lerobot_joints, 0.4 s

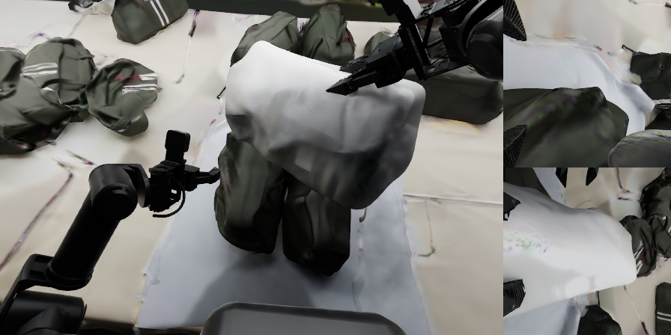R joints -106 -39 80 -80 -66 61 42, 603 -89 558, 30 60 -74, 89 -46 -1, 45. L joints -14 41 -7 -120 80 67 44, 511 237 287, 69 -11 -71, -16 -99 -1, 95. Camera 143 36 957, 49 6 -87, 11 -99 0
{"right_j1.pos": -106.5, "right_j2.pos": -39.1, "right_j3.pos": 79.8, "right_j4.pos": -79.9, "right_j5.pos": -65.6, "right_j6.pos": 60.6, "right_j7.pos": 41.7, "right_grip.pos": 47, "left_j1.pos": -13.9, "left_j2.pos": 40.6, "left_j3.pos": -7.1, "left_j4.pos": -120.5, "left_j5.pos": 80.2, "left_j6.pos": 67.3, "left_j7.pos": 44.3, "left_grip.pos": 100}

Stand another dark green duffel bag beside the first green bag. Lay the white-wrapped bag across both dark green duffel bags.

{"right_j1.pos": -105.3, "right_j2.pos": -39.6, "right_j3.pos": 85.1, "right_j4.pos": -81.1, "right_j5.pos": -57.6, "right_j6.pos": 48.1, "right_j7.pos": 55.7, "right_grip.pos": 0, "left_j1.pos": -9.3, "left_j2.pos": 46.7, "left_j3.pos": -1.1, "left_j4.pos": -120.8, "left_j5.pos": 80.3, "left_j6.pos": 66.6, "left_j7.pos": 38.4, "left_grip.pos": 100}
